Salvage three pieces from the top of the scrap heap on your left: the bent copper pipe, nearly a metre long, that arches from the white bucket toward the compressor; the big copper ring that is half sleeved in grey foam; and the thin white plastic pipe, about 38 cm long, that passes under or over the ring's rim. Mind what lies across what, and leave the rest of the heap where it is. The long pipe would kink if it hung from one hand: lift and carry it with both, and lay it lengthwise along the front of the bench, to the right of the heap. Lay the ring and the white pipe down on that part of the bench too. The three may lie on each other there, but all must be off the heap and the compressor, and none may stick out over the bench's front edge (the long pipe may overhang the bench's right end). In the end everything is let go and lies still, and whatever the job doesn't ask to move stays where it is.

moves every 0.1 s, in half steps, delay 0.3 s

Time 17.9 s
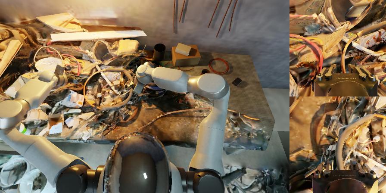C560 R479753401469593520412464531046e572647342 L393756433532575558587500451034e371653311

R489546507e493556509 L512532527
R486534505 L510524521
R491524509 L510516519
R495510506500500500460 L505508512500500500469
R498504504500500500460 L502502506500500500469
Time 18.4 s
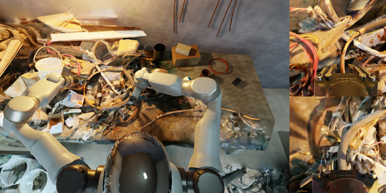C560 R477765403470593520411465530046e569657344 L397766438532575558588500452031e376658318

R500500502500500500464 L500498502500500500481
R504502502500500500476 L494496504502498502490
R504502502500500500476 L494496504502498502490
R504502502500500500476 L494498502500500500490
R504484496 L494480497
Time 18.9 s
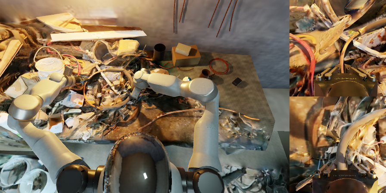C560 R475767404469593520412464530024e567659345 L399768440533575558587500451011e378660321

R503466490 L495462492
R503444484 L495440486
R504434478e527478492 L497432482
R504444482e525488492 L497442484
R503458486 L495456488
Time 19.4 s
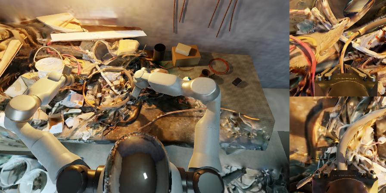C560 R475762402469593520412464530024e569657344 L398763438533575557587499451011e376657318

R501480490 L495480492
R504492496 L496492500
R504500498 L496500500
L494498500
L494498500
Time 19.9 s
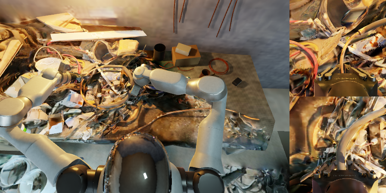C560 R475752399469593521412463530024e574653343 L398752435533575557587499451011e371652311

L494498500
L494498502
L494498502
R517500489 L509496491504498502490
R530498479504500498490 L522492480506498501490
R551498466508498499490 L543486464508498501490
R566498454508498499490 L558484453508498501490
R587500439508498499490 L579484437510498501490
R597500434510496499490e608492445 L588480428512498501490
R604504429510494501490e613498432 L596484422510498501490
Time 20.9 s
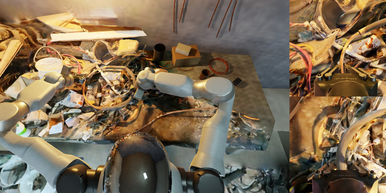C560 R482751395468592524412462528024e582651339 L405750430531573561588502452011e368651305

R605508431508494501490 L596484422510496503490
R609514437506494501490 L598488422508494503490
R610516443504494504490 L600486425508494505490
R612522449502492506490 L602488427506492505490
R614526452502490506490 L602492427504490506490
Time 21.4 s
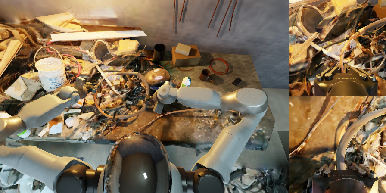C560 R506751380466588532411458520024e608649324 L427746412527567569590508456011e362653294

R615532458499490506490 L603496429503490508490
R613534465497490508490 L603498431503488510490
R614538474497488508490 L605500433501486510490
R617542480497488508490 L607504433499486510490e607506632
R619542486497488508490 L609506441499488508490e627514628
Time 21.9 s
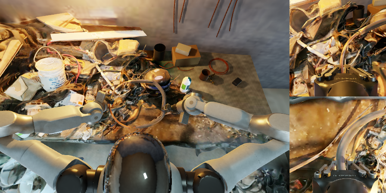C560 R533756369457585531413452508024e629654297 L452745393515566573593516466011e369651305

R621544486495490508490 L614510442497490506490
R621538488493494507490 L617510456496494504490
R624532490492498505490 L618512470494496502490
R624524494494502500490 L619514486494498500490e649484552
R626522494492506499490 L620518498494502499490e641472536
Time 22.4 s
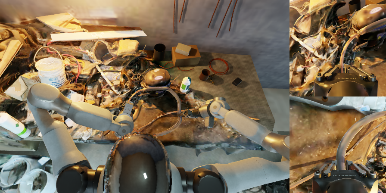C560 R561765363445581521417445498024e637659278 L478747378499568573595524478012e399652336

R620512496492510497490e495454512 L616516518494506497490
R618506496491512493490 L613520527492508495490
R614498499491512491490 L609522535491512493490e561508507
R610496497489514491490e485442531 L606524539491514491490e550508504
R602494500491514489490 L600522544493512491490
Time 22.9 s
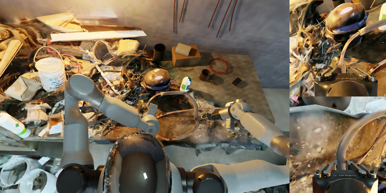C560 R590771360445582516417444505024e638656275 L508752375500574568594523475011e431653348

R596496498491514489490 L596526540491512491490
R580506493491516491490e483464534 L584538539489512491490
R570514492491514491490 L571548538491512491490
R541528491491512491490 L545562534491512493490
R519540490491512491490e482486546 L523572530493510493490e498550500
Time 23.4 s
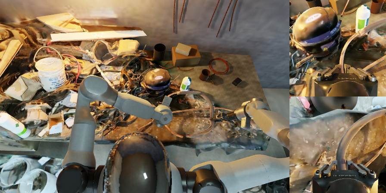C560 R614771358453587515415451520024e634646281 L534760384514579560591513461011e442658349

R503542490493510493490e477484556 L508568523494508495490e494546500
R499542488494506495490 L501562514494506497490
R499538490 L499548508
R501534494e482506544 L496538504
R502526502e478500548 L497526506
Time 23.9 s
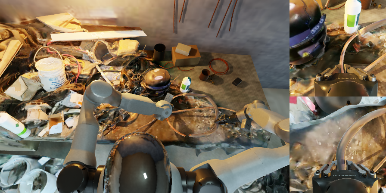C560 R621779356461591515415459532024e630642290 L544775391525581553587504451011e445668349

R504522500 L498524502
R506514496498500498521 L498514500500500500521
R504506498498500500521 L498506502502500500521
R502500504500500500518 L498500504502500500517
R498498504502498500506 L505502494498500498505
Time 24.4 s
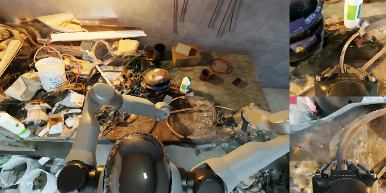C560 R621786355462591514415459534025e627643298 L543783392526582551587503451012e446673349

R497496506 L505502494
R494496504 L505502494e506492500
R496498502 L503502494e506492500
R498498502 L504498498
L504500496
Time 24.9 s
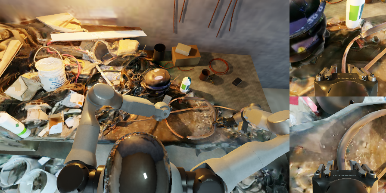C560 R622787355462592513415460533044e627644298 L543783393525581552587504452030e446673349

L504500498
L504500498
hold
hold
hold
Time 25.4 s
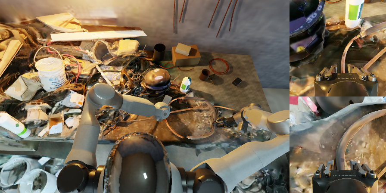C560 R621787355462592513415460533044e627643298 L543783392526582552587503451030e446672349

R504486500 L495484492
R508472497 L493468485
R515454493 L484442477502502502500
R519444488e482450499 L475426470504504504500
R527426492504502500500e478436496 L457430486511516509500
R537414489506500498500 L438444501517524517500
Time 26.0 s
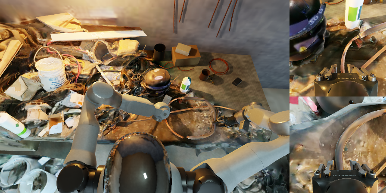C560 R622782355462592513414460533044e627640296 L542779390525582552587504451030e444668349

R539410489510500499500 L411454521522530524500
R538412493514502501500e483438463 L408456526526534528500e431450486
R531428491514502501500e476446480 L396460533527534530500e424456482
R531440489510502497500 L396466529525534530500
R521460490506502500500 L389464537525532534505
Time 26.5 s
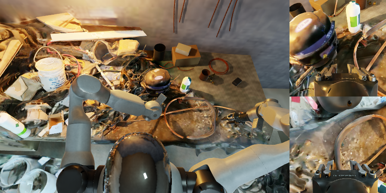C560 R630762354462590519415457530044e624627290 L527762392525576560575524438030e433652348

R514472495506500500500 L383470536523530538505
R508488495e478482522 L375476540521526540505
R502496496e475486536 L369482543522522542500
R503506490 L367484545520520545500
R501506492 L369486545516520547500
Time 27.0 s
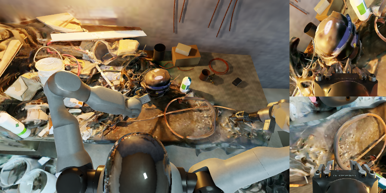C560 R635750353462588528415455526044e621618285 L499753403523568570541559430034e418637341

R500504496 L369486547516518549500
R500502496e486496525 L368488549514516549500
R502502498e482496530 L372500549510516551500e544464494
R504504496 L372504551510516551500e550478504
L380514550508518551505
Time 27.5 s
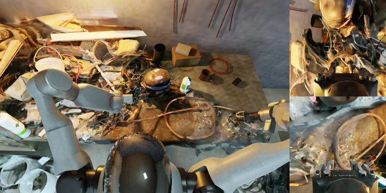C560 R635749353462588528415455526044e618617290 L466749415510562577498578437036e416625335

L380520550506516552505
Re484496523 L402532554506518550505
Re482496528 L418540557506520546500
L450546552505518538500e527564534
L470546549505516532500e519566531
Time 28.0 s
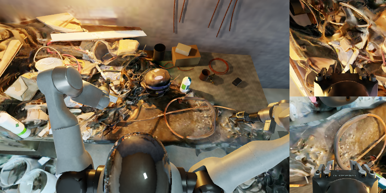C560 R635750353462588527415455527044e616616292 L436752427496558582452571448040e427623337

L491536537504514520500
L492524529503510514500
Re487498517 L495510516503504508500
Re489498515 L499502506
hold
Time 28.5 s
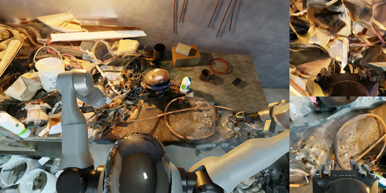C560 R635750352462589527415456527044e615616295 L427763438493553584428555459042e434636344

hold
hold
L497512512
L494524523
L495534533
L493536541
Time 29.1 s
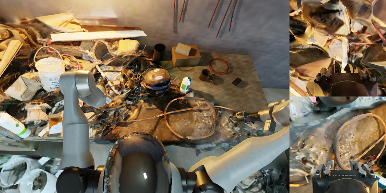C560 R635750353462589527415456527044e613616297 L427764439492552585426554460042e435639345

L495530541502500500496e483546507
L495524539e478540506
L495516533
L498512524
L501506514500500500461
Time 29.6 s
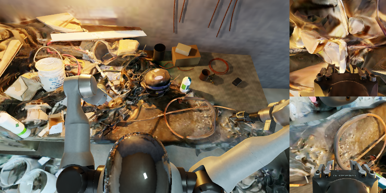C560 R635750353462589527415455527044e613616297 L425772447492553585426554460040e434648347

L502502504500500500462
L504500502500500500474e492500499
L502502500500500500482
L502500500500500498482
L500500500500500498482
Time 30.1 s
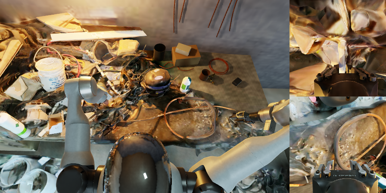C560 R635750353462589527415455527044e613616297 L424774451491552585426554459019e433652348

L503488490494504495490
L504474482489506493490
L508462471485506489490
L515462461479508486490
L524466448474506482490e447424466
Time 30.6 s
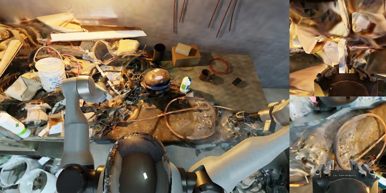C560 R635750353462589527415455527044e613616297 L425773450494555583427554459019e431649347

L531472439474506482490e441432463
L542474428472504478490
L548470420468504479490
L550464420470504478490
L554462419472502480490e462446455
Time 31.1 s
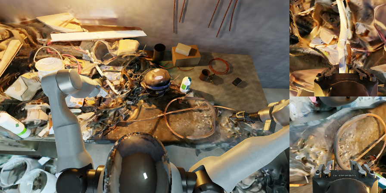C560 R635750353462589527415455527044e613616297 L430765438508571570432555452019e422631340

L554470423479500486490e471456462
L557474433489498491490
L546486444494498497490
L535492459496498498490
L518496480
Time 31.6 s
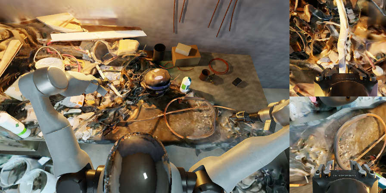C560 R635750353462589527415455527044e613616297 L443757419521583552440553440019e415618331

L507498493
hold
hold
L508492495500506506490
L513484489503512510490
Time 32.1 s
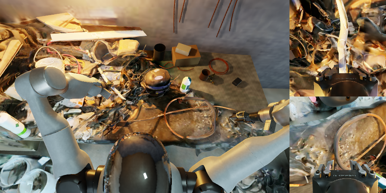C560 R635750353462589527415455527044e613616297 L448755412521584550442552437019e417613328

L521474482505520514490
L524470476506526520490
L534464471508532523490e518466476
L539462467508536525490e512466473
L549468464508538523490
L555472465510542523490
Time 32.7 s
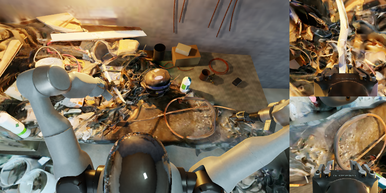C560 R635750353462589527415455527044e613616297 L452750408519584551426546451019e422608325

L557480465510542521490e507484485
L560484469510542521490e489494491
L564492471509542517490
L568496472511544517490
L566500470511544517490e500504506
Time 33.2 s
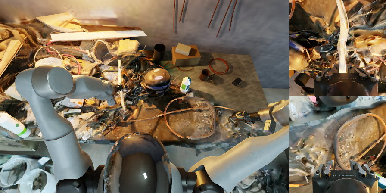C560 R635750353462589527415455527044e613616297 L465742400519584551405529486019e428601320

L568500470511544515490e485510509
L568500472511542513490
L570502472511544517490
L570500472513544517490e505510512
L568498474513544515490e487516515
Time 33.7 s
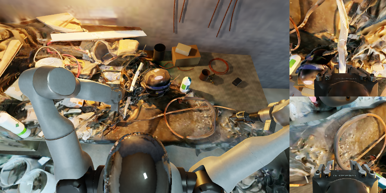C560 R635750353462589527415455527044e613616297 L481741394526582551405513527019e430601321

L568504470513542513490
L570504472515542515490
L572512472515542517490e522520520
L576516478517542517490e511530531
L583524479517540513490
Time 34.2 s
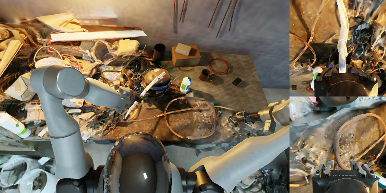C560 R635750353462589527415455527044e613616297 L499742387534580550423493563019e437602323

L587530483519542514490
L589538485519542516490e540552541
L593540488519540514490e505576558
L597548490519538512490
L602552492521538514490
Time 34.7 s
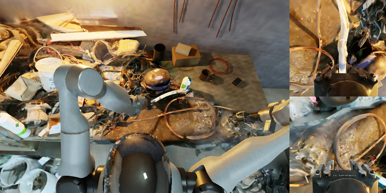C560 R635750353462589527415455527044e613616297 L519748381541578548456471585019e448610329

L604554491521538514490e499622558
L604554493521538512490e494632553
L588550499519532510490
L580548499517528511490
L556552501515526511490e496608518
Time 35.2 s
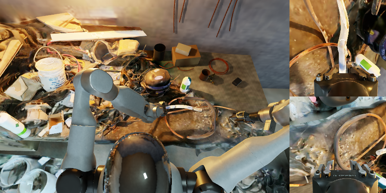C560 R635750353462589527415455527044e613616297 L544762377547575546496450586019e450634343

L532560501513522509490e495594510
L509550509508510505490
L502536506
L502522506
L502520502
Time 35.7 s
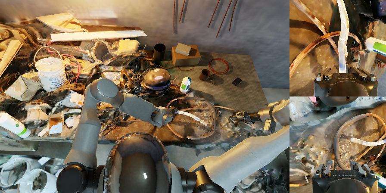C560 R635750353462589527415455527044e613616297 L558776376551574544522439576019e451660349

L502508502502500500520
L502502502500500500520
L502498502500502500517
L502496502502502500506
L502496504e494508500
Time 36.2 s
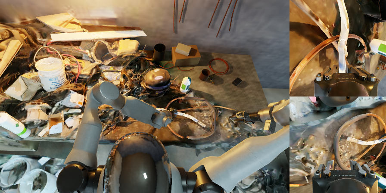C560 R635750353462589527415455527044e613616297 L558782377550574545523439576026e451665349

Le494508500
hold
hold
hold
hold
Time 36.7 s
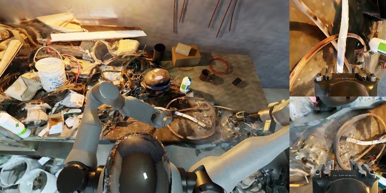C560 R635750353462589527415455527044e613616297 L559781377551574545524438575038e451666349

hold
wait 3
L491488493
L483476485
L472458474
L463446467
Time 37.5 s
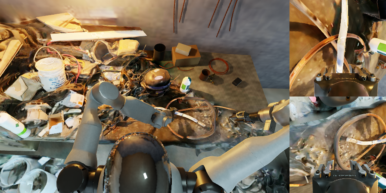C560 R635750353462589527415455527044e613616297 L559781377551574545524438575038e450665349

L445432466
L431422468
L425418472
L429420470
L440436473
